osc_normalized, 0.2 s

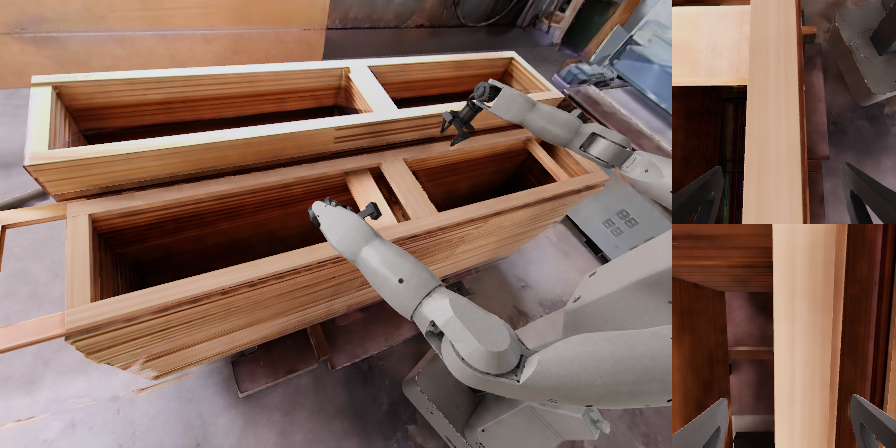R 783 -274 973, 10 26 -96, 94 -34 1, 73. L 671 359 973, -20 -58 -79, -93 36 -2, 73. Base. Camera 428 856 1775, 32 -48 -82, -66 -73 17

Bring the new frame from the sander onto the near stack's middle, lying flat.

[-0.064, 0.028, 0.115, -0.003, -0.021, 0.009, -0.65, -0.078, 0.076, 0.088, 0.002, -0.004, 0.013, -0.65, 0.000, 0.000, 0.000]
